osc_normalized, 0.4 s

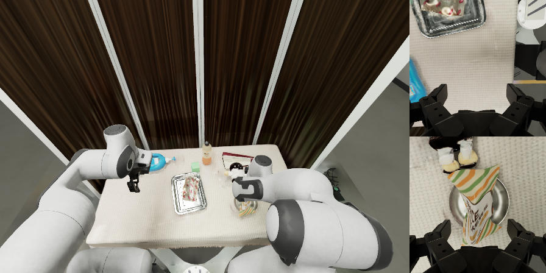R 356 -289 112, 2 0 -100, -15 -99 -1, 81. L 330 247 300, -1 -1 -100, -100 -1 1, 85. Camera -116 -49 1058, 70 0 -72, 0 -100 0

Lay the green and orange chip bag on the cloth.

[0.006, -0.011, -0.308, -0.019, -0.010, -0.001, -0.55, 0.000, 0.000, 0.000, 0.000, 0.000, 0.000, -1.00]
